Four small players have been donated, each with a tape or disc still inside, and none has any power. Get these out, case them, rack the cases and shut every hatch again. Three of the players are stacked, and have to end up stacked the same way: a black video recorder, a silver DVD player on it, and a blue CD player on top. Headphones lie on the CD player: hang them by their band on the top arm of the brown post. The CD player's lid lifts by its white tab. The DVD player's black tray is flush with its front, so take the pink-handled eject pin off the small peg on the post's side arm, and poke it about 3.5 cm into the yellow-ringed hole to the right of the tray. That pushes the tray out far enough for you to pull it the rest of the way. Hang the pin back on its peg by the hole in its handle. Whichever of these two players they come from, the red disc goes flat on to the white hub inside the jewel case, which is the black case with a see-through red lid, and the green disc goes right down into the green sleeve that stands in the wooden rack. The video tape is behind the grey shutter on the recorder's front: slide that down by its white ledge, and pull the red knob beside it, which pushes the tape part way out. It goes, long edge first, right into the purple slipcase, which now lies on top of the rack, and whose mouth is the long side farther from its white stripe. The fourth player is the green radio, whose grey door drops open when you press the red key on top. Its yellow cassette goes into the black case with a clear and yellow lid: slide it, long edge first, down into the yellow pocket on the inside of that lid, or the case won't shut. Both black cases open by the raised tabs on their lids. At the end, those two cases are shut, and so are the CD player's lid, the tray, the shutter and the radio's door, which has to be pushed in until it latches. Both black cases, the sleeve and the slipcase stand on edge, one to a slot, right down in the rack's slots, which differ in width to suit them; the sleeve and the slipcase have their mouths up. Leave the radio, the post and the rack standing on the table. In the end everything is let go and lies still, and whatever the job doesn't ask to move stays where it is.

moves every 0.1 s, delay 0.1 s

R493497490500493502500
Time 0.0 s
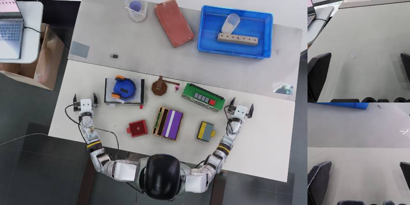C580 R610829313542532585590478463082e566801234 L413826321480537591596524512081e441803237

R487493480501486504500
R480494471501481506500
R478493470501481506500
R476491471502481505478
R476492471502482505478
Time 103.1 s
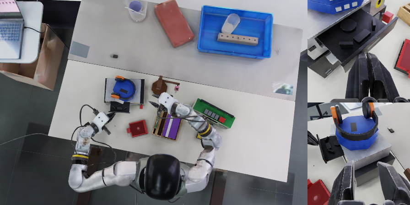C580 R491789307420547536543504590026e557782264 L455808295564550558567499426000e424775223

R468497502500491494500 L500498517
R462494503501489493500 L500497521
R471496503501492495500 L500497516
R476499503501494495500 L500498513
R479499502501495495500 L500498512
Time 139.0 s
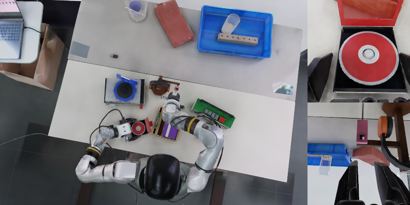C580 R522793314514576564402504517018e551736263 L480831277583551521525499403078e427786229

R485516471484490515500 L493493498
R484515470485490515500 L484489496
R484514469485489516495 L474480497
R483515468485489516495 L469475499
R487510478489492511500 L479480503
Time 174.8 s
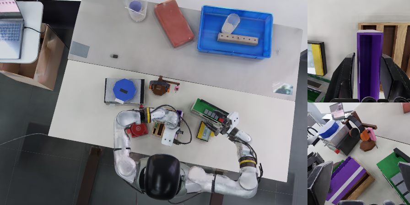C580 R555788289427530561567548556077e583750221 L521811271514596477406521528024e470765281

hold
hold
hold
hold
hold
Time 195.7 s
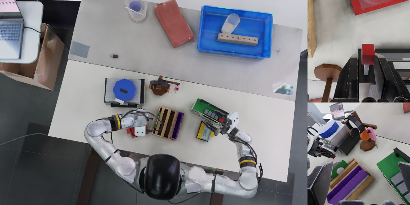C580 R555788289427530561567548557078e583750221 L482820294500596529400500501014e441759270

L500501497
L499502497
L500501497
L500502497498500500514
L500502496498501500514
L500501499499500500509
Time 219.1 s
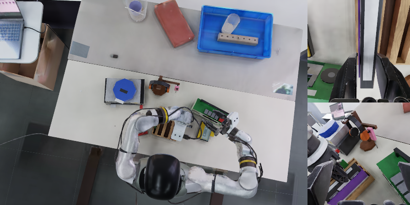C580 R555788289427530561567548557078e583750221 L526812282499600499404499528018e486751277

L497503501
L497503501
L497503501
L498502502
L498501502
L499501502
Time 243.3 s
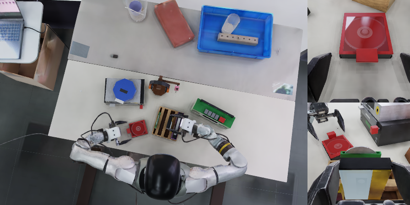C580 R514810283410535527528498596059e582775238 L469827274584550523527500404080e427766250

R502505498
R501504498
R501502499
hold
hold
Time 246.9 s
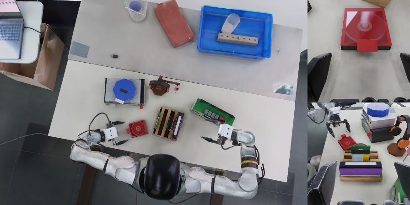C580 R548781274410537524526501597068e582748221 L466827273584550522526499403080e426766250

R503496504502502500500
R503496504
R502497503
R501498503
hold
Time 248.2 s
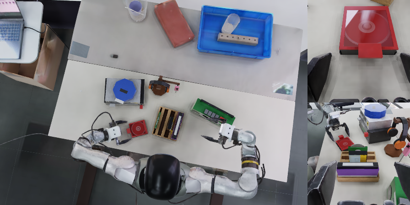C580 R549780275411537526527499596068e582748221 L471831275583551523527499404080e427769252

L510504502
L506501501
L504499501
L502499500
hold
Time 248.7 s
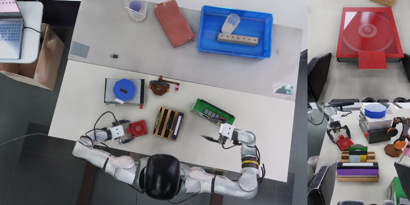C580 R549780275411537526527499596068e582748221 L472831275583551523527500404080e428770253

L502499500501500500493
L502499500501500500493
L501499500500500500486
L500500501500500500486
L500500501500500500487
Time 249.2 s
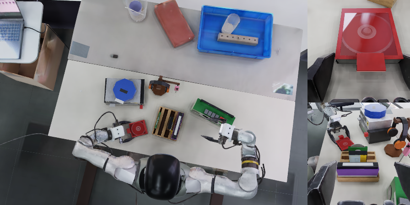C580 R549780275411537526527499596068e582748221 L473831275583551523526500404072e428770253

L500500501500500500493
L500500500500500500493
L500500501500500500493
hold
L500491500
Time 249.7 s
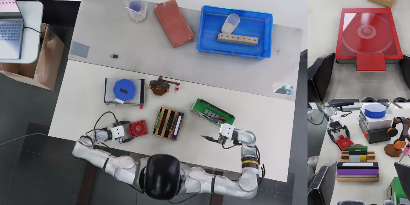C580 R549780275411537526527499596068e582748221 L473831275583551522526500403072e428768252

L500481500
L501470501500504503490
L503465501499509507490
L506465503498513512490
L511466502497515514490
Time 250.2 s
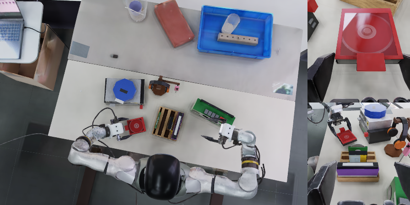C580 R549780275411537526527499596068e582748221 L472818279577561517518504402072e427757247

L515466505497515516490
L516465507498514517490
L518463508499513518490
L519461509500512519490
L520461508501510520490
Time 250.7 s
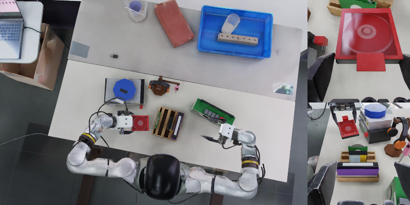C580 R549780275411537526527499596068e582748221 L478803282563578502498504400072e428751245

L521461507502509520490
L520463507503506520490
L521465505504506520490
L521470505505504520490
L521473506506502520490
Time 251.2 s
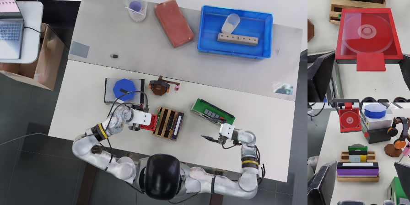C580 R549780275411537526527499596068e582748221 L488789283534594496481503402072e437744258

L522481506506501519490
L522487506506501519490e547481525
L522500507506500519490e549488523
L522507509508500519490
L521517509508501517490
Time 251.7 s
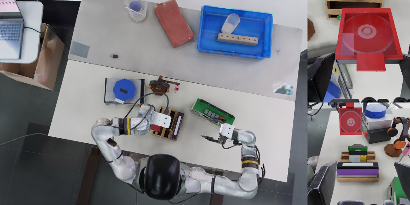C580 R549780275411537526527499596068e582748221 L498789282499600500473500404072e459738271

L518523510507500516490
L514521510506499512490
L511519509506499509490
L508516509505499506490
L508514508505500504490
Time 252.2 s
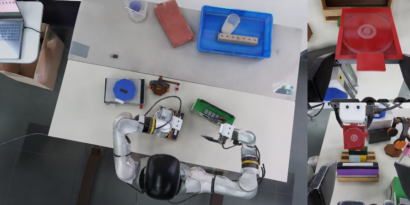C580 R549780275411537526527499596068e582748221 L503799283481598503472498404072e474740275

L507511508505500503490e517501498
L507508506504500503490e515498496
L506506504502499502490
L506506504502500501490
L506505505503500501490
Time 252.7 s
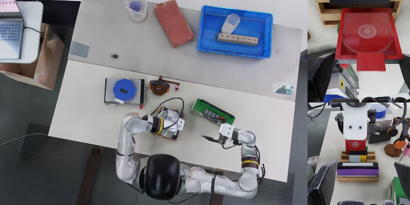C580 R549780275411537526527499596068e582748221 L504804284475597506472499404072e481742276

L505506504503500502490
L505505505503500502490
L504502505e507496496
L504499506503500499490e504494496
L504497504
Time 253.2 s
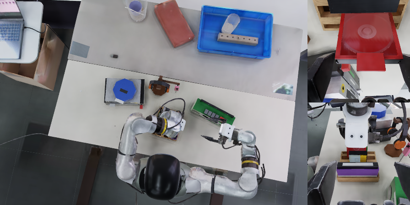C580 R549780275411537526527499596068e582748221 L505807284472596507472498404072e484743275

L503497503
L503496505
L503496505503500499490
L503497504
L502498503
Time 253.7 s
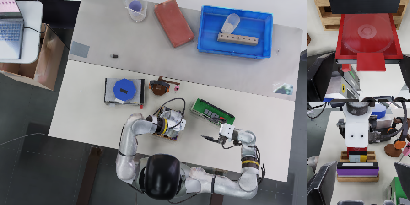C580 R549780275411537526527499596068e582748221 L505807285473596507472499404072e484742275

L501499502
hold
hold
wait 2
L500503500
L500506501
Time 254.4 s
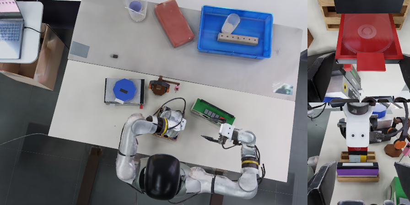C580 R549780275411537526527499596068e582748221 L506807285473596509472501404072e484743275

L500506500
L500507500
L499508501
L499507500e503499499
L499504500e503497498
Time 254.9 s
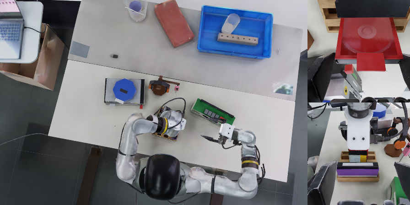C580 R549780275411537526527499596068e582748221 L506809286473596510471502404072e485743275

L499503498
L497503498
L495502499
L495502499
L496502498
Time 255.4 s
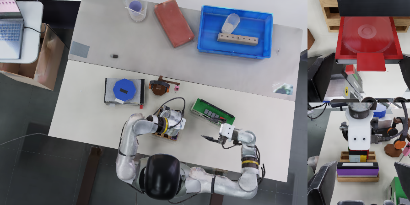C580 R549780275411537526527499596068e582748221 L505809287473596510472502404072e485743275

L499505497
L500507497
L502507496500499505490
L504505496501499509490
L503503497500499508490
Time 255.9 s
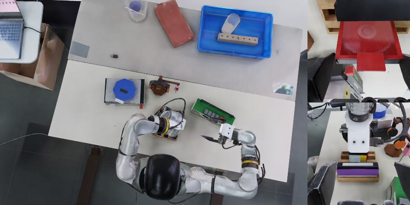C580 R549780275411537526527499596068e582748221 L506811285467594511471501404072e489744273

L503501500501499507490e520498489
L504501500502499508490e523500486
L503502499501498507490
L503504498500498507490
L504503499501498508490
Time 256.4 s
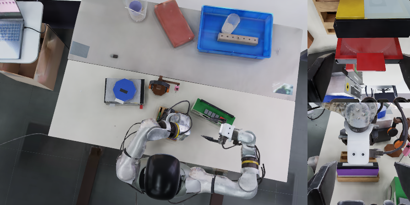C580 R549780275411537526527499596068e582748221 L508812285456589513471500404072e498745269

L503502500502499507490
L501503502502499503490
L499506501
L499507501
L499505500
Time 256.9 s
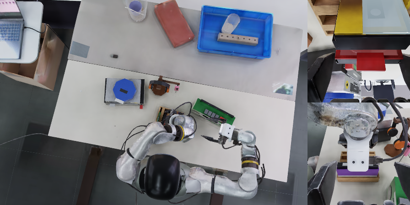C580 R549780275411537526527499596068e582748221 L509813285452587516471501404072e501747267

L499503500
L499502500
L499502500
L499502500
L499502500
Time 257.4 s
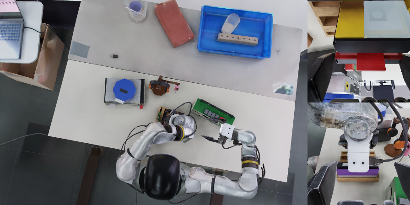C580 R549780275411537526527499596068e582748221 L509813285452587515472501404072e502748267

L499502499
hold
hold
hold
hold
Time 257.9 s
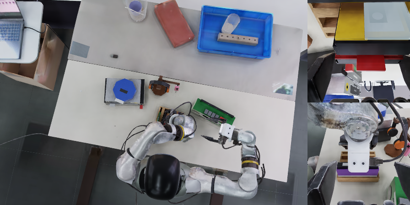C580 R549780275411537526527499596068e582748221 L509814285452587515472501404072e502748267

L499500499500500501514
L499500500500500501510
L499500500500500501507
hold
L505490499
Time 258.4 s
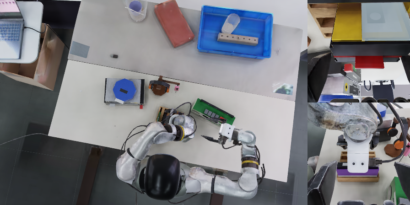C580 R549780275411537526527499596068e582748221 L509814284452586514472500404080e502747266

L511481497
L516472496
L517469495
L519465495
L520463496
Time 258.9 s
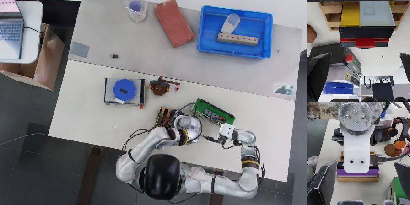C580 R549780275411537526527499596068e582748221 L515802282451586515471500404080e505743261

L513476499
L505489501
L500497502
L500498502
L500498503
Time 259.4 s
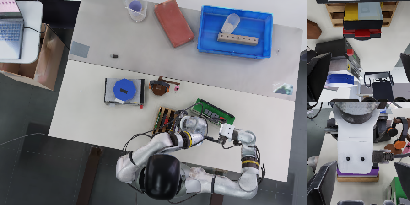C580 R549780275411537526527499596068e582748221 L519797280452586514471499404080e506740257

L500498503
L500498503
hold
hold
hold
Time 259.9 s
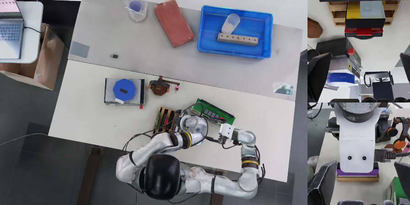C580 R549780275411537526527499596068e582748221 L519796281452586515471500404080e506740257

hold
hold
hold
hold
hold
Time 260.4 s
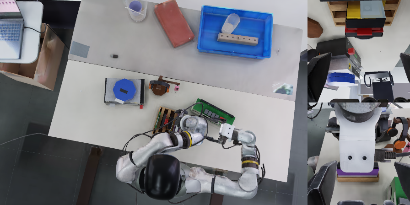C580 R549780275411537526527499596068e582748221 L519796281452586515471500404080e506740257

hold
hold
hold
hold
hold
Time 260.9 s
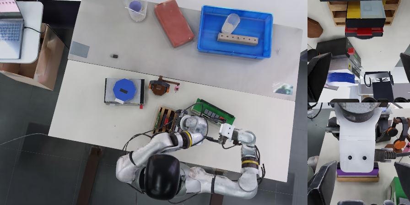C580 R549780275411537526527499596068e582748221 L519796281452586515471500404080e506740257

hold
hold
hold
hold
hold
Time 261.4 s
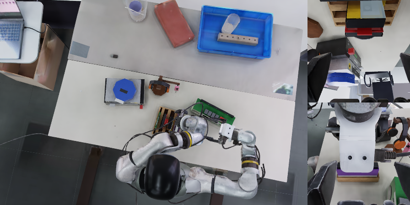C580 R549780275411537526527499596068e582748221 L519796281452586515471500404080e506740257

done
